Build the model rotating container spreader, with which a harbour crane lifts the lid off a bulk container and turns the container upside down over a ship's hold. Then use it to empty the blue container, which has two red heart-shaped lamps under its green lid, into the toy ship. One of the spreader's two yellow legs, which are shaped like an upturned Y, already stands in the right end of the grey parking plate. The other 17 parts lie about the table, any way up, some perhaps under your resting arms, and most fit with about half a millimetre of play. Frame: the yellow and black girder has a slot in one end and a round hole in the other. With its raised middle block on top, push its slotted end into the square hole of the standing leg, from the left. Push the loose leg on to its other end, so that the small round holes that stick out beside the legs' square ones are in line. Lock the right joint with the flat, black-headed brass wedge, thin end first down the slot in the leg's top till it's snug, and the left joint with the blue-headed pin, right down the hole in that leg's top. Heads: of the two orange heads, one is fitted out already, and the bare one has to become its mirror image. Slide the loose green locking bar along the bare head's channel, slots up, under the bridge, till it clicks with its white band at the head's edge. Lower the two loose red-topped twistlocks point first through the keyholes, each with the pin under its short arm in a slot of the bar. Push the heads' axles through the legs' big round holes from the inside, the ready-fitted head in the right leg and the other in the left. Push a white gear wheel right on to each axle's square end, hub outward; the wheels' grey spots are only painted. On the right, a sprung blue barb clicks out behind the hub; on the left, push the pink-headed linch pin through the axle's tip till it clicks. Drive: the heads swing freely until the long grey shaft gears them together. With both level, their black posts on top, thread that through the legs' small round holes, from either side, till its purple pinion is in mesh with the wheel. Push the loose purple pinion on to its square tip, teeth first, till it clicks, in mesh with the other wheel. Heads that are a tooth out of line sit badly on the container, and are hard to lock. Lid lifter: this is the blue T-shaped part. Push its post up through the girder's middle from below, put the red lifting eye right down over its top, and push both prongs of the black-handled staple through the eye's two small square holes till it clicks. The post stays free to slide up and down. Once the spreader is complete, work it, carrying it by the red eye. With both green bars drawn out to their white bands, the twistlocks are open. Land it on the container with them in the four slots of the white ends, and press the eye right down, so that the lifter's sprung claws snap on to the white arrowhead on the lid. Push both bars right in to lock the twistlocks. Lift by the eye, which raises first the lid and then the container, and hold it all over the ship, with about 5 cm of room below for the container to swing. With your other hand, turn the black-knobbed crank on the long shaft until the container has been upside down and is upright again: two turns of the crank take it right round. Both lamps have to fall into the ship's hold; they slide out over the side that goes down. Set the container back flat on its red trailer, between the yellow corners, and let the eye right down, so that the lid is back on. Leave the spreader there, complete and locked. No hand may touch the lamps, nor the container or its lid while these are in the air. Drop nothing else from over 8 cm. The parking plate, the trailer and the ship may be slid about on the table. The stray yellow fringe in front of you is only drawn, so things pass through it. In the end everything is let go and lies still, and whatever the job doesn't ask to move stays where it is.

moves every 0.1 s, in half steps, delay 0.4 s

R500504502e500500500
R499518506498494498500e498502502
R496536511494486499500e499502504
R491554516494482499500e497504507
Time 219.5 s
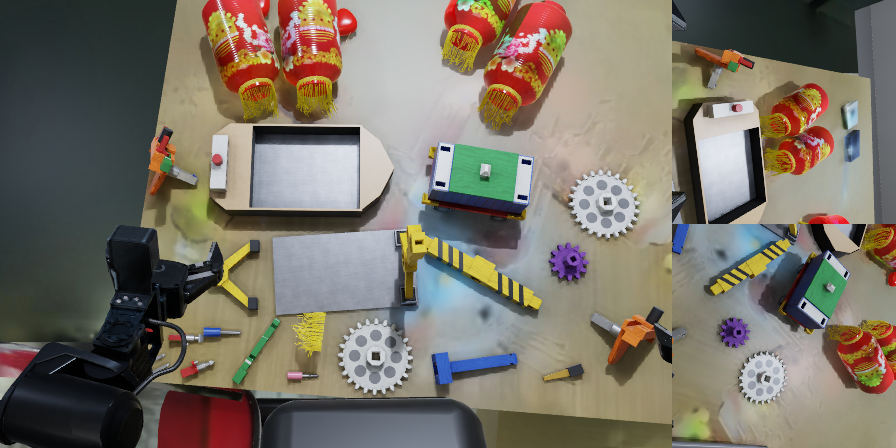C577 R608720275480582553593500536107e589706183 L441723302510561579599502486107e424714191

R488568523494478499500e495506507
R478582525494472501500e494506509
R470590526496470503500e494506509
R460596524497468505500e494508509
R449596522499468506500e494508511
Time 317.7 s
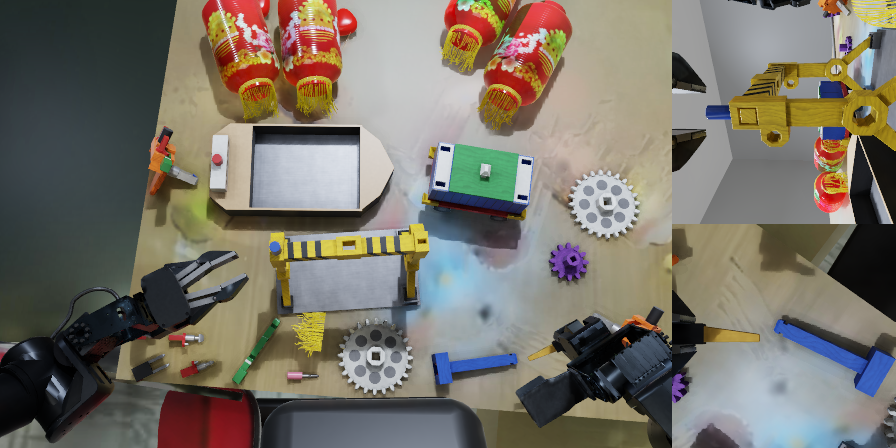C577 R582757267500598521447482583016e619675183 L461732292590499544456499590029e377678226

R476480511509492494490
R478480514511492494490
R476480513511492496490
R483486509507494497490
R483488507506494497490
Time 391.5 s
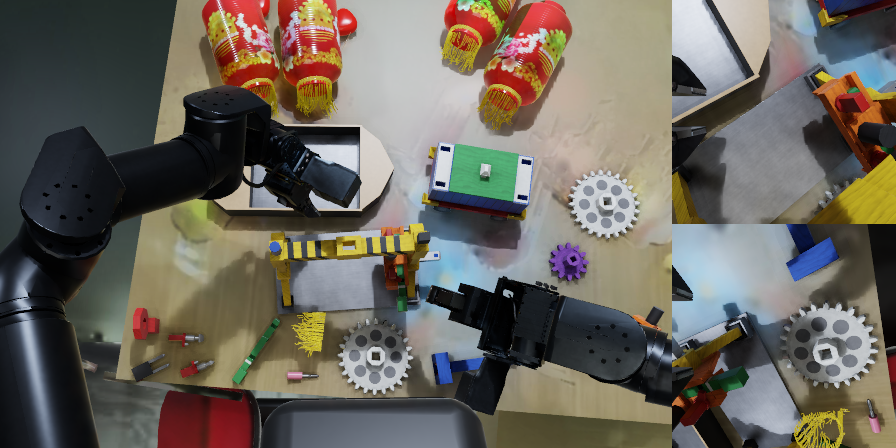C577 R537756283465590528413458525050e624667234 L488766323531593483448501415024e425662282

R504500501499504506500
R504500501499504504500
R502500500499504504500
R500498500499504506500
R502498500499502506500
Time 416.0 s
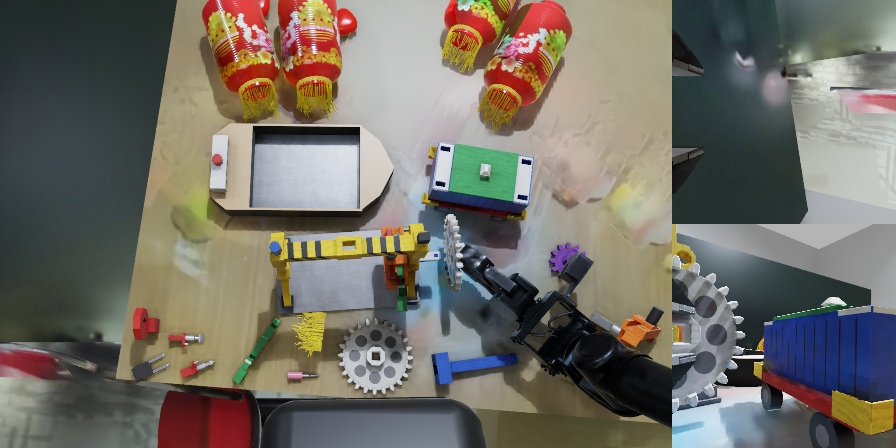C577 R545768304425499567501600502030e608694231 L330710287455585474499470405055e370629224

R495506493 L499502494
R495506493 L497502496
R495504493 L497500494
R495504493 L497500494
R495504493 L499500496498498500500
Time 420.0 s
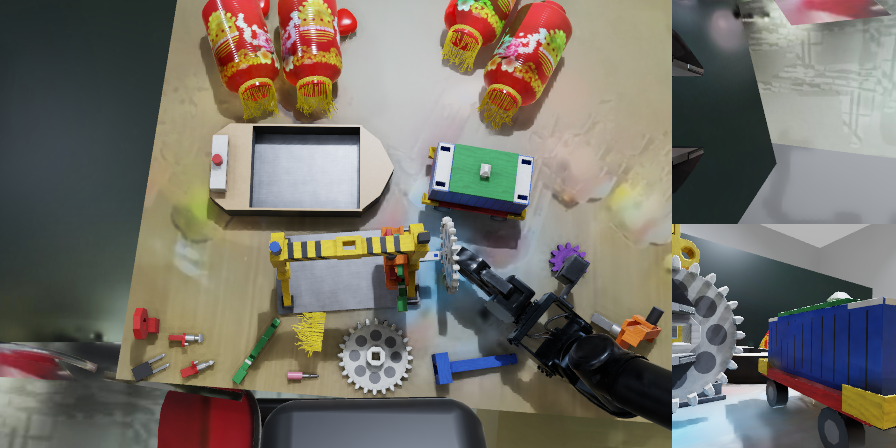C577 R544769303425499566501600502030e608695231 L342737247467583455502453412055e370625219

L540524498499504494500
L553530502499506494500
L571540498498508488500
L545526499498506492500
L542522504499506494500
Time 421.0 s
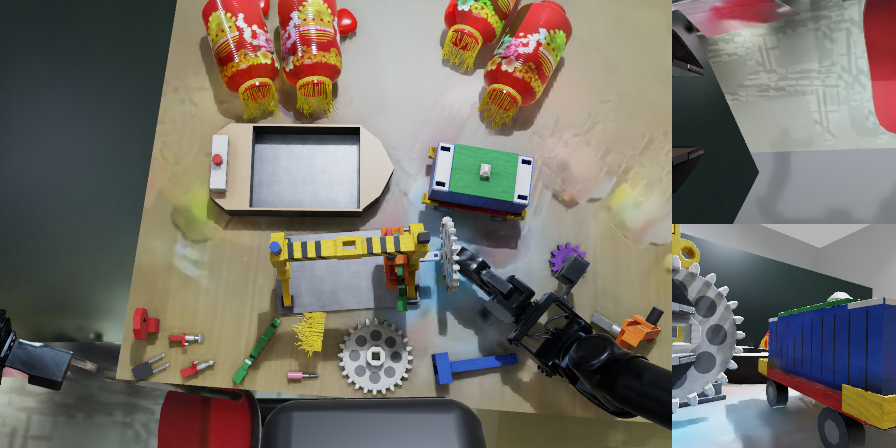C577 R544769303425499566501600502030e608695231 L366754245472585455487450414055e368640219

L576528514500510490500
L549518509500506492500
L547514511503506493500
L557516520503510493500
L575520520502512489500
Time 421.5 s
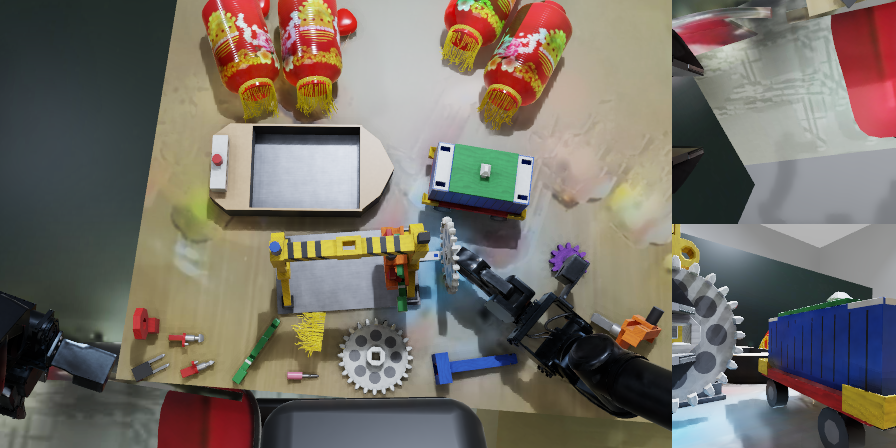C577 R544769303425499566501600502030e608695231 L380760247474586456478451416055e368652218

L550512515501508494500
L548510515501508494500e513544495
L559514519503510493500
L573518520504512491500
L549510513503508493500
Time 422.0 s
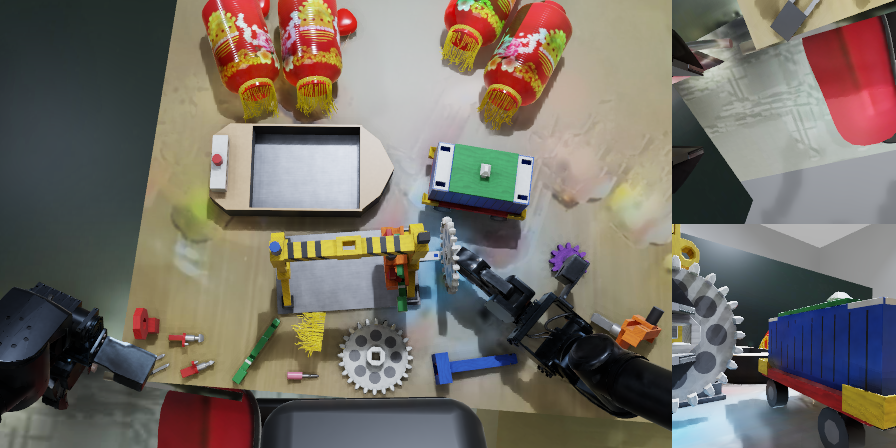C577 R544769303425499566501600502030e608695231 L394764251476588459469453417055e370664217

L550506517503510493500
L559506523503512495500
L576510524505514493500
L548506515503510493500e514520520
L546502516503510493500e513516524
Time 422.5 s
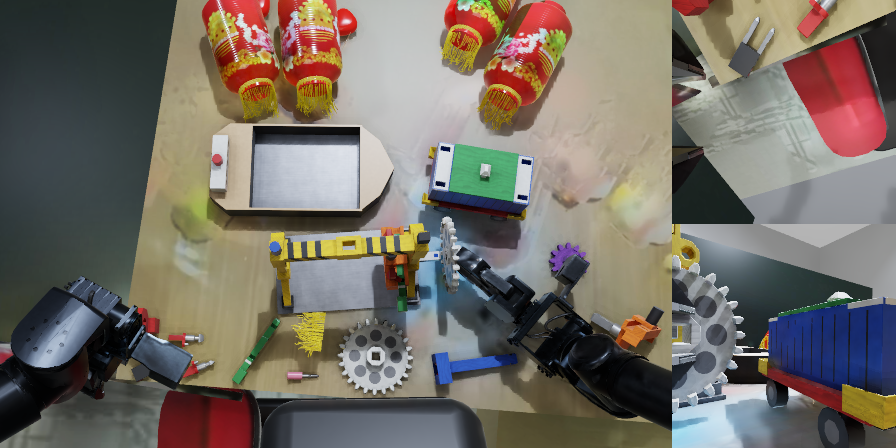C577 R544769303425499566501600502030e608695231 L406767255476590463461456419055e374675217

L554500526506512497500
L575502528507514495500
L550502517503510495500
L548500517503512495500e514512528
L558498523505514495500e519514537
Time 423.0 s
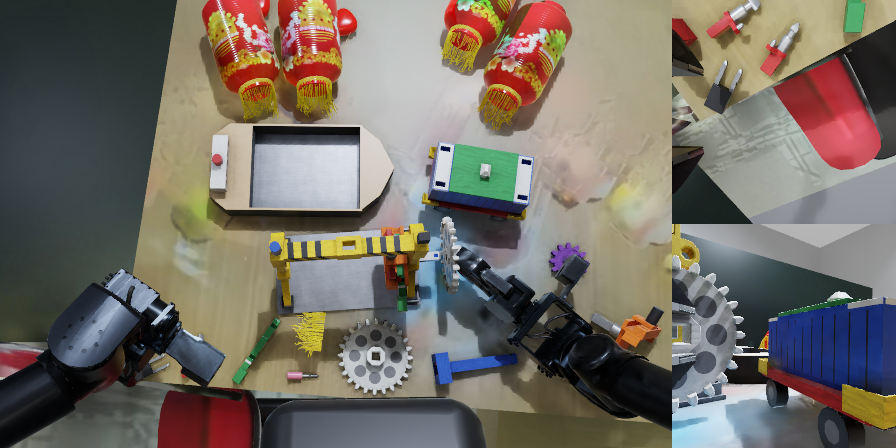C577 R544769303425499566501600502030e608695231 L418769259477592467453460422055e378682220

L573496531509516494500
L547496519506510497500
L546496516503512495500
L555494522507514497500e523512536
L572492527509518494500e531514545
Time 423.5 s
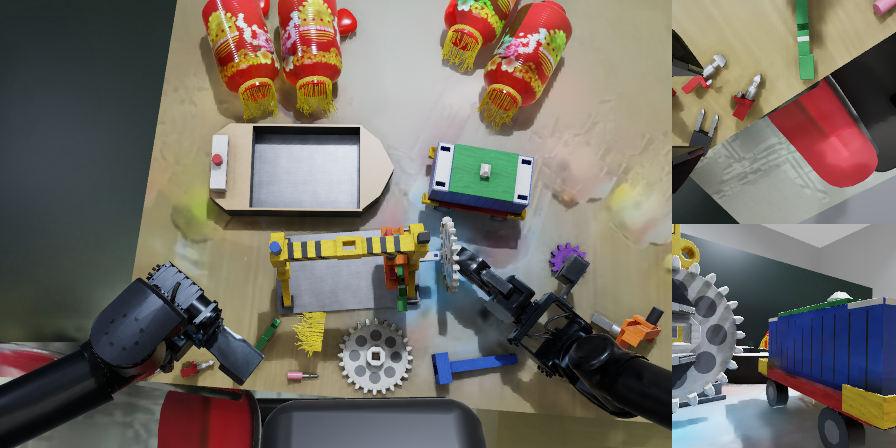C577 R544769303425499566501600502030e608695231 L434769265477594475442466426055e385690226

L547492519506512497500
L546492518506512497500
L557490522510516498500
L572486525509518496500e535508546
L546492516506512497500e518494541
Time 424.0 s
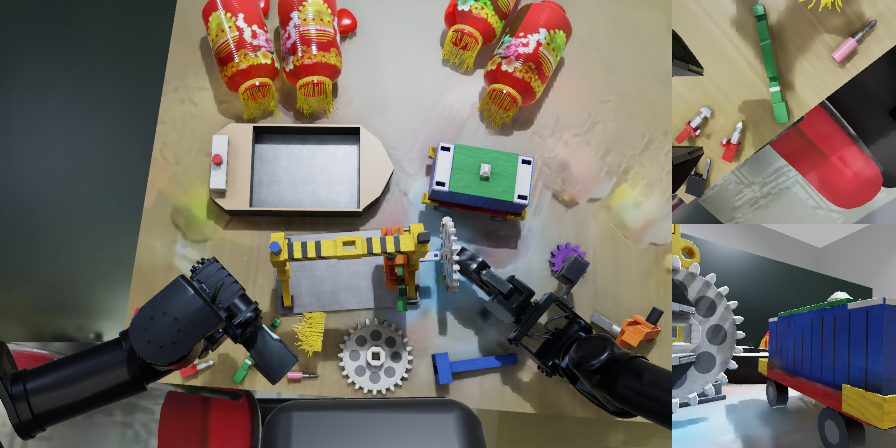C577 R544769303425499566501600502030e608695231 L447768270478596482434472431055e391694233

L542488518507512497500
L557486520510516498500
L572482523511520496500
L545490514507512497500e524494538
L543488514508512498500e522488542
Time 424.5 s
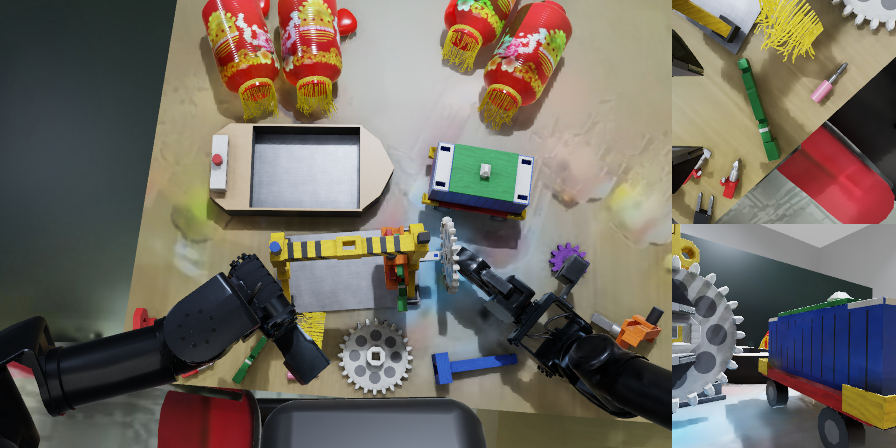C577 R544769303425499566501600502030e608695231 L460766275479597490426477437055e398696241

L557480520512518500500
L571476521514522497500
L543486510508514498500
L543486510510514500500e525486536
L556482514514518499500e535482546
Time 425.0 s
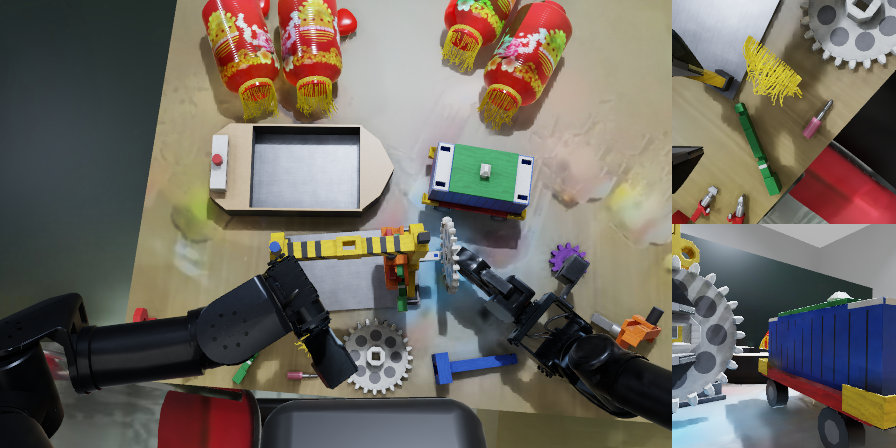C577 R544769303425499566501600502030e608695231 L474762279480598502417484446055e405697249

L569476517516522497500
L566476516516522499500
L570476513518522499500
L561478509516520499500e544482538
L560480505518522501500e544476540
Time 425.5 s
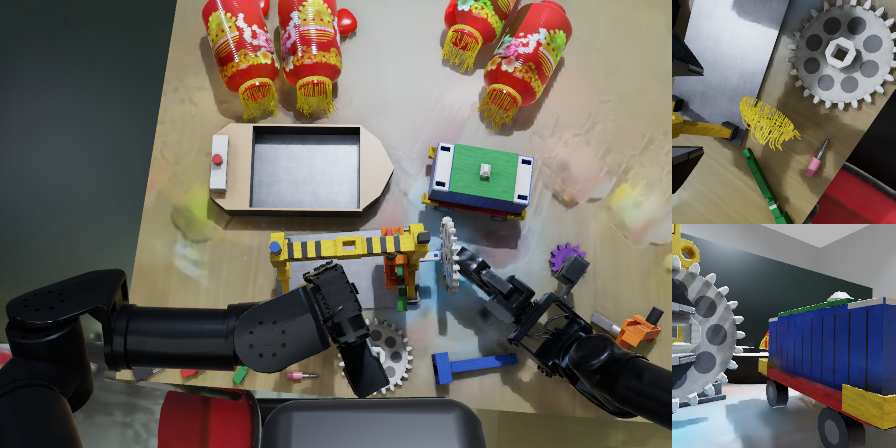C577 R544769303425499566501600502030e608695231 L488757283483597515410491457055e415696258

L561480509520524500500
L553486502516520499500
L543494502515516501500
L539500501513516502500e532488518
L535502499510516500500e528486517
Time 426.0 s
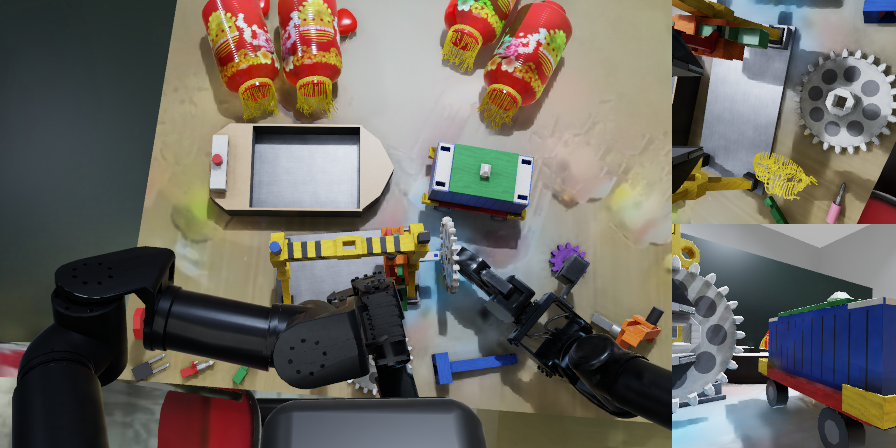C577 R544769303425499566501600502030e608695231 L504752285488594532404497473055e426693265

L525500501510512500500
L518504501508508500500
L514510497506506501500
L512510498504506501500
L510510498502506502500
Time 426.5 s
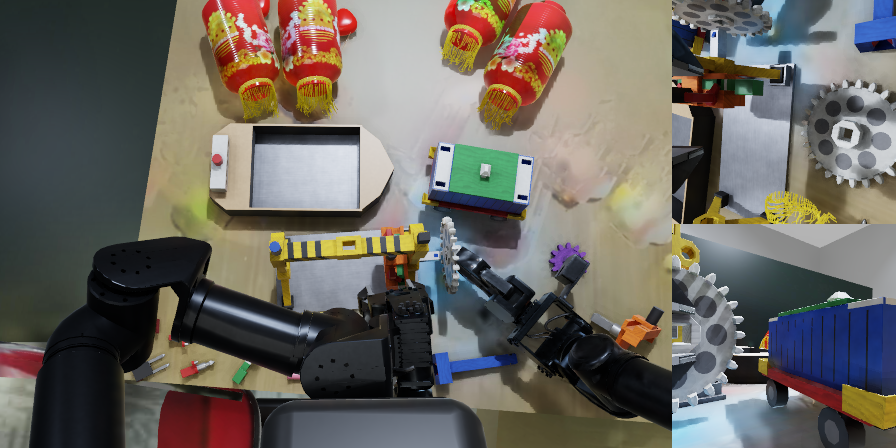C577 R544769303425499566501600502030e608695231 L515750286494590544401500487055e434692269

L510508498502506500500
L510508498504504499500
L510508498504504501500e511496506
L507506497e509494506
hold
